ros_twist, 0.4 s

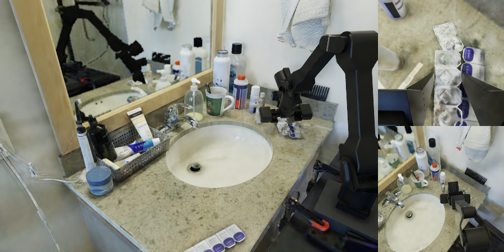R 300 -340 18, 21 -46 -86, -81 -57 11, 41. Camera 37 577 524, 54 -67 -51, -78 -62 -1

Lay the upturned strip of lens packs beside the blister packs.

twist: {linear: {x: -0.012, y: 0.012, z: 0.057}, angular: {x: 0.01, y: 0.01, z: 0.00}}
gripper: {position: 0.031}
